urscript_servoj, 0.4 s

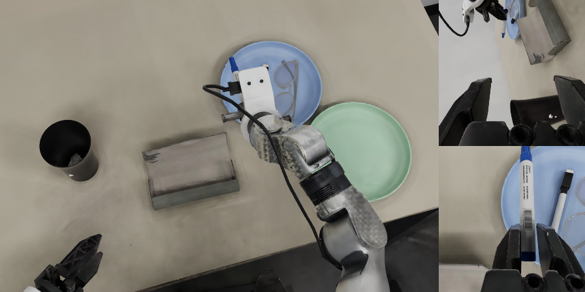R joints -62 -27 36 36 75 50 -31, 447 -103 74, 68 6 -73, 9 -100 0, 13. L joints 29 56 26 -23 21 -45 -26, 228 162 145, 69 -65 -32, -23 21 -95, 54. Camera 68 7 942, 34 -6 -94, -16 -99 0
servoj([-1.0877, -0.4787, 0.6211, 0.6369, 1.3151, 0.8659, -0.5391]) # right
rq_move(218) # right
servoj([0.5053, 0.9800, 0.4460, -0.4050, 0.3644, -0.7891, -0.4575]) # left
rq_move(95) # left

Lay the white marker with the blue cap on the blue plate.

servoj([-1.1245, -0.4000, 0.6322, 0.8624, 1.2280, 0.7199, -0.5021]) # right
rq_move(255) # right
rq_move(93) # left
